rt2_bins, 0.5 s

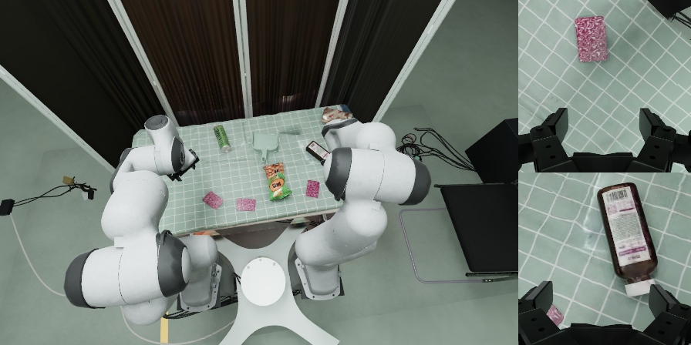R 429 -372 117, 33 23 -92, 43 -90 -8, 84. L 356 266 233, -1 0 -100, -69 73 0, 64. Camera -164 -11 1188, 46 -2 -89, -8 -100 -2

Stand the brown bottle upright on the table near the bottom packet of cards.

0 139 128 115 129 119 143 2 128 128 128 128 128 128 63
